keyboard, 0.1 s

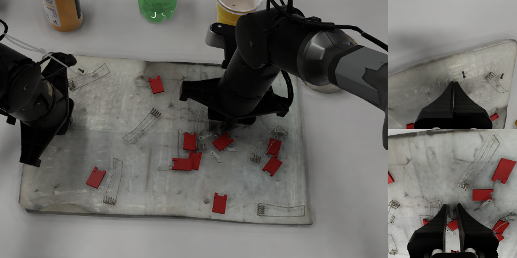R 85 688 356, -15 99 2, 99 15 -7, 14. L -139 683 344, 12 96 25, 22 -27 94, 0. Camera 710, 6 89 44, 100 -7 0

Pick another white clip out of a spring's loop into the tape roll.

R> x2
